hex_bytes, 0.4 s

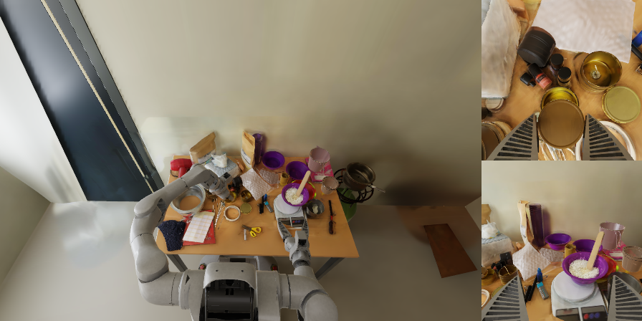R 242 1056 474, 2 37 93, 100 0 -2, 119. L -80 1227 712, 23 94 26, 75 0 -66, 66. Camera 1293, 0 78 63, 100 0 0

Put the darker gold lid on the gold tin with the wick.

80080080080080080002D8AD7F587A7FB8098017C4
